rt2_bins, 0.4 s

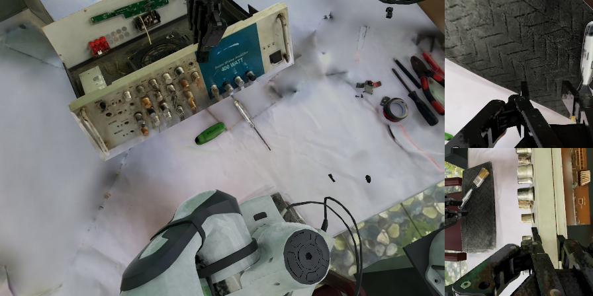R 566 -37 260, -45 38 -81, 88 2 -48, 19. L 225 39 84, 19 13 -97, -62 78 -2, 41. Camera 168 108 974, 28 -14 -95, -43 -90 0

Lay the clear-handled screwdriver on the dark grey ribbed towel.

0 128 128 128 128 128 128 255 156 101 127 132 121 111 138
